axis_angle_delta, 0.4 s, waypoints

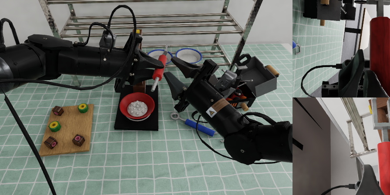R 349 -44 258, 82 55 15, -7 36 -93, 36. L 338 0 268, 25 -90 -35, 8 -35 94, 19. Camera 0 29 528, 69 -2 -72, -3 -100 -1

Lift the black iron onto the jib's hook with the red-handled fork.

right position: 3.2 2.0 0.0; rotation: -0.82 0.57 -0.08 1.0; gripper: 3.7
left position: 0.0 0.0 0.0; gripper: 0.0
